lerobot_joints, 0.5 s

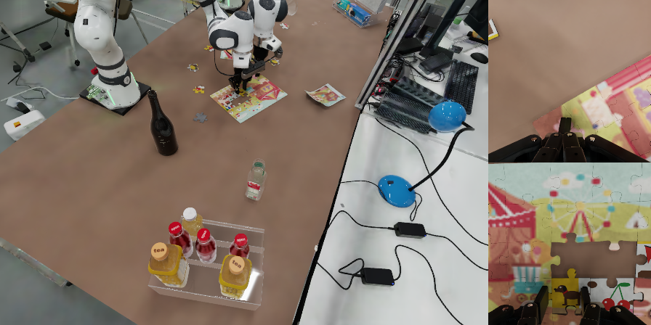R joints 38 24 -3 -130 2 157 57, 435 -211 19, 1 1 -100, -38 -93 -2, 42. L joints -55 55 3 -74 -3 128 -88, 455 -56 14, -1 1 -100, 62 -79 -1, 0. Camera 851 -1140 873, -20 53 -82, 90 44 6
{"right_j1.pos": 38.2, "right_j2.pos": 24.4, "right_j3.pos": -2.5, "right_j4.pos": -130.4, "right_j5.pos": 2.0, "right_j6.pos": 157.4, "right_j7.pos": 57.0, "right_grip.pos": 47, "left_j1.pos": -55.4, "left_j2.pos": 55.1, "left_j3.pos": 3.4, "left_j4.pos": -74.3, "left_j5.pos": -2.8, "left_j6.pos": 128.5, "left_j7.pos": -88.3, "left_grip.pos": 0}

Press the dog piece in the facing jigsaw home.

{"right_j1.pos": 37.9, "right_j2.pos": 23.9, "right_j3.pos": -2.5, "right_j4.pos": -130.8, "right_j5.pos": 2.1, "right_j6.pos": 156.7, "right_j7.pos": 56.8, "right_grip.pos": 0, "left_j1.pos": -55.4, "left_j2.pos": 56.2, "left_j3.pos": 3.3, "left_j4.pos": -74.5, "left_j5.pos": -2.8, "left_j6.pos": 129.9, "left_j7.pos": -88.1, "left_grip.pos": 0}
